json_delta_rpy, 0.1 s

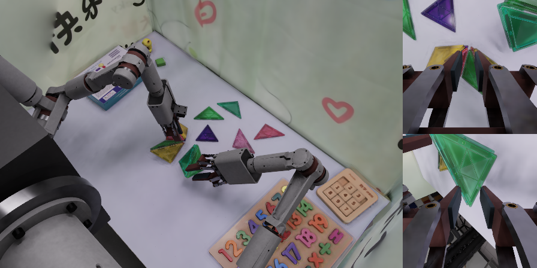R 329 -85 75, -33 68 -65, 2 -69 -73, 26. L 385 36 76, 11 -16 -98, -79 -61 1, 17. Camera 55 -378 892, 39 37 -84, 68 -73 -1

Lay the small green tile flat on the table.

{"right": {"position": {"x": 9.9, "y": -7.3, "z": 6.9}, "rotation": {"roll": -2.8, "pitch": 7.0, "yaw": -8.4}, "grip": 0.09}, "left": {"position": {"x": -1.1, "y": -11.7, "z": 3.0}, "rotation": {"roll": -4.8, "pitch": -0.3, "yaw": 9.5}, "grip": 0.23}}
